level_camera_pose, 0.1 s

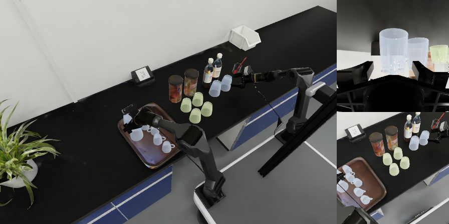R 464 915 1012, -84 43 32, -35 1 -94, 84. L -184 870 601, -33 86 38, -76 -1 -65, 79. Camera 1002, 0 78 62, 100 0 0
R616729503416543532465501406084 L454718400467586538424499435079

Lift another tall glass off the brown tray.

R616728503415542532465501406085 L454718400467586538424499435078
